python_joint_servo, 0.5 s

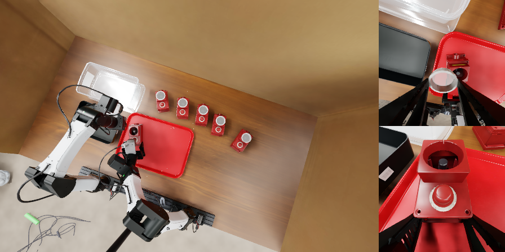R joints 68 121 68 -2 33 36, 255 160 20, 67 26 -70, 36 -93 0, 67. L joints 0 103 87 -73 0 -19, 333 241 134, 0 0 -100, 30 -95 0, 52. Camera 365 -132 944, 10 4 -99, 34 -94 0
right.servo_j([1.188, 2.113, 1.186, -0.027, 0.573, 0.620])
right.gripper.move(0.067)
left.servo_j([-0.006, 1.804, 1.515, -1.282, -0.008, -0.336])
left.gripper.move(0.052)

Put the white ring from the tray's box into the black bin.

right.gripper.move(0.026)
left.servo_j([0.214, 1.890, 1.511, -1.226, -0.011, 0.137])
left.gripper.move(0.046)
